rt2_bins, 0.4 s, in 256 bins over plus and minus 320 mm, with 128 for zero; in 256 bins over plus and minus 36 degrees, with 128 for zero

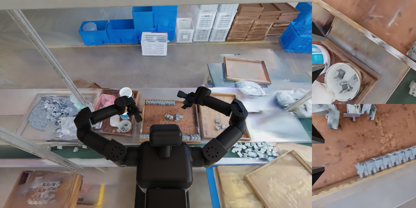R 516 -191 190, 24 30 -92, 94 -32 14, 39. L 417 245 191, 12 11 -99, -53 85 3, 38. Camera -198 20 1274, 56 3 -83, 1 -100 -2

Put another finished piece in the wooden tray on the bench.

0 107 154 119 97 146 133 164 128 128 128 128 128 128 164
